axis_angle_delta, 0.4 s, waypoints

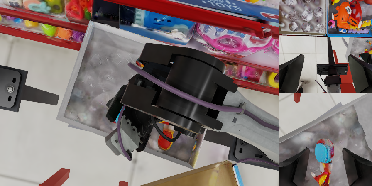R -2 21 51, -41 62 -66, 54 75 37, 66. L 276 360 538, 45 1 -89, 3 -100 1, 87. Camera -5 5 948, 7 -2 -100, 22 -98 4

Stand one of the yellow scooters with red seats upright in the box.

right position: 0.0 -0.2 -0.1; rotation: -0.83 -0.51 -0.22 0.5; gripper: 2.7
left position: 0.0 0.0 0.0
